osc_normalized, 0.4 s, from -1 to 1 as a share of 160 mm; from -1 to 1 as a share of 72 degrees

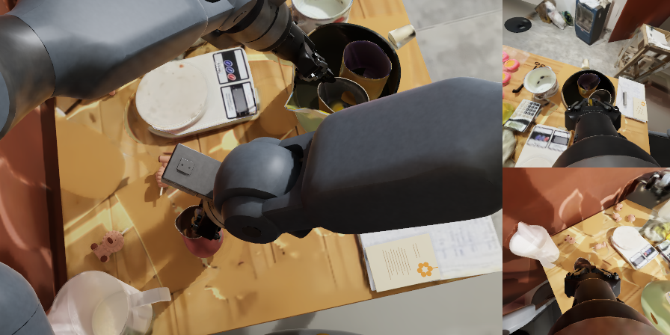R 329 182 116, 14 42 -90, 95 -32 0, 6. L 547 -13 136, 8 -45 -89, -88 -45 15, 15. Camera 145 1 856, 32 14 -94, 5 -99 -13

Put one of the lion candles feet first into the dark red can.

[0.447, -0.179, 0.385, 0.272, 0.065, -0.084, 1.00, 0.147, 0.479, 0.294, 0.133, -0.302, -0.228, 0.07]
